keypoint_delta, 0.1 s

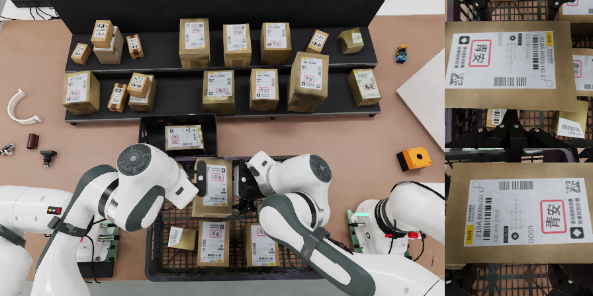R 27 875 159, -56 83 -2, 1 3 100, 89. L -104 830 164, 20 98 1, 1 1 -100, 0. Camera 1040, -1 94 34, 100 1 0

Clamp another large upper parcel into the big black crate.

R478489498489494496488492505 L515513494499500497501500497
